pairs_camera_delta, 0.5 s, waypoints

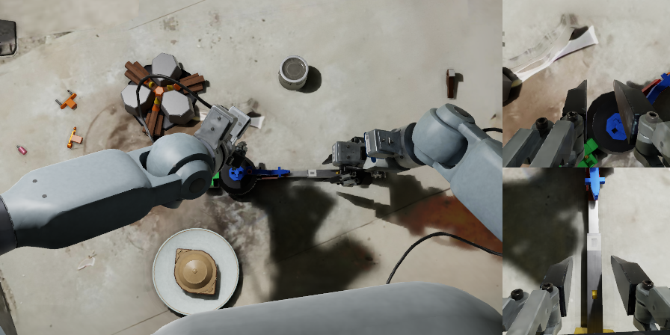R 154 8 1177, -53 19 83, -4 -98 21, 35. L -26 -52 1130, 26 -18 95, 82 56 -12, 23. Camera 1204, 0 -20 -98

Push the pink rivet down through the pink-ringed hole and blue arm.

R: grip=-1 | L: position x=-37 y=-127 z=-18 rotation rx=+9.2 ry=+2.3 rz=-24.0 grip=-1
